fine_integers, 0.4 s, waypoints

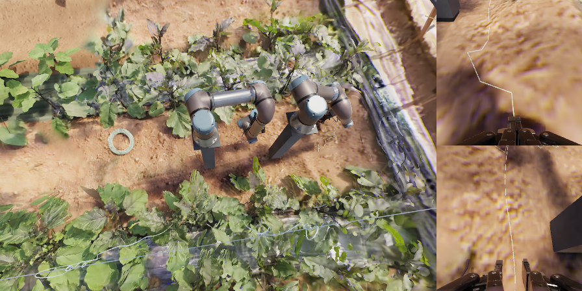R -190 207 254, 10 37 -92, 99 -1 11, 27. L -255 727 135, 0 -64 -77, -100 -1 0, 1. Camera 475 -292 2102, -30 4 -95, 14 99 0
-18965,20725,25413,-20476,-20621,-5070,2654,-25529,72731,13457,18236,-18132,6624,127

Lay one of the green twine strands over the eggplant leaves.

-18968,20722,25409,-20475,-20621,-5081,2597,-25252,74011,13413,18452,-18343,6350,0
